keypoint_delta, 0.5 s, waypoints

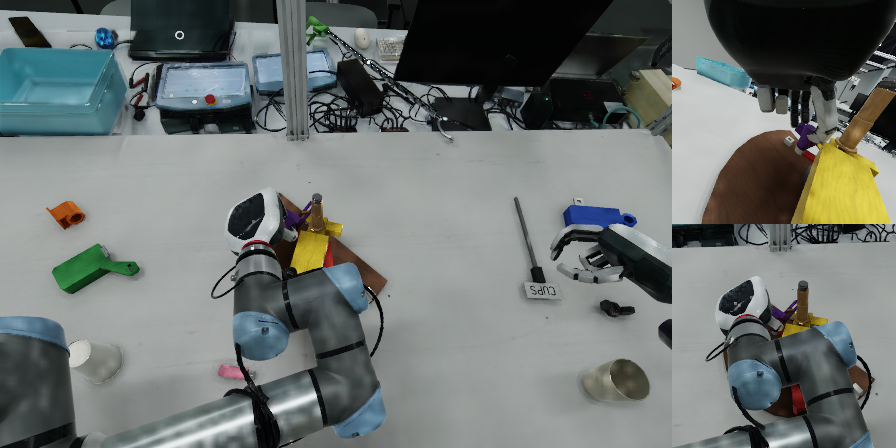R 461 618 300, -97 19 11, 15 24 96, 36, tips -29 110 191, -30 161 192, -52 159 185, -19 106 114, -62 116 85. L -72 718 424, 71 53 46, 53 3 -85, 28, tips -66 -106 176, -64 -155 178, -84 -159 173, -37 -102 119, -79 -117 77. Camera 844, 4 86 50, 100 -5 0

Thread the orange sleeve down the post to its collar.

R500500500500499496501502504t500500500i500499500m500500500r500500500 L449464468504500494496499507t500500500i500500500r500500500
